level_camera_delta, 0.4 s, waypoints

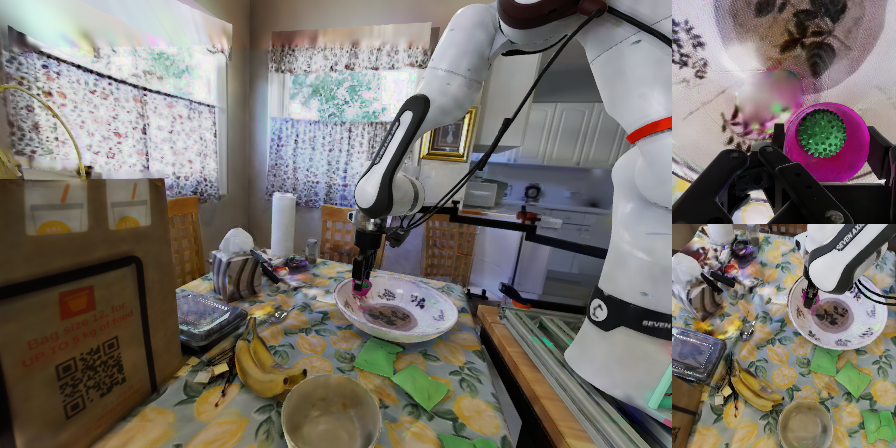R 98 319 715, -3 100 1, -41 -1 -91, 60. Camera 414, 2 20 98, 100 -8 0

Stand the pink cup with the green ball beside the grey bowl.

R435471339499502497460
